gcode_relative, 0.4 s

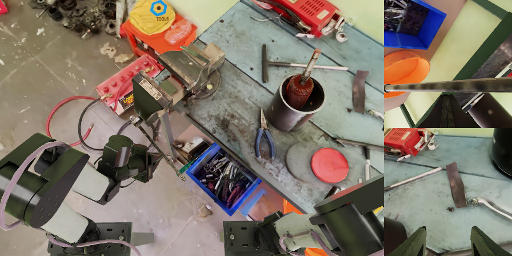R 276 -550 193, 80 -16 -58, -35 -91 -23, 40. L 233 58 1, 45 -60 -67, 81 -5 59, 0. Camera 9 -47 816, 36 1 -93, -1 -100 -1

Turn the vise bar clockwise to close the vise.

T1 G91 G1 X-25.2 Y-27.4 Z-11.5 A3.0 B4.8 C-6.3 S39.7
T2 G91 G1 X32.4 Y26.1 Z-37.9 A-1.9 B-1.4 C0.9 S0.0
